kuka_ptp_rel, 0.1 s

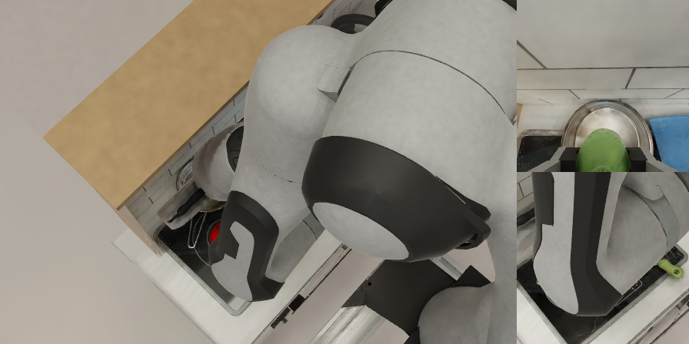R joints 10 28 3 -153 9 201 50, 440 90 76, 33 5 -94, 0 -100 -5, 33. Camera 181 251 1036, 21 -22 -95, -73 -68 0

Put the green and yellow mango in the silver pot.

PTP_REL {A1 -0.15, A2 2.61, A3 0.04, A4 1.06, A5 -0.32, A6 1.48, A7 0.14}
GRIP(27.3)
